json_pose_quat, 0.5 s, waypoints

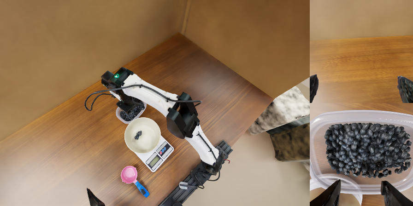R 435 -125 108, -1 -1 -100, 22 -97 1, 45. L 244 240 167, 99 -7 -11, -8 -100 -5, 96. Camera 144 -32 766, 33 -28 -90, -64 -77 0
{"right": {"position": [0.435, -0.125, 0.108], "rotation": [0.005, 0.994, 0.113, -0.006], "gripper": 0.045}, "left": {"position": [0.244, 0.240, 0.167], "rotation": [0.007, 0.745, -0.045, 0.665], "gripper": 0.096}}

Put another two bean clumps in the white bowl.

{"right": {"position": [0.452, -0.154, 0.077], "rotation": [0.059, 0.985, 0.161, -0.011]}}
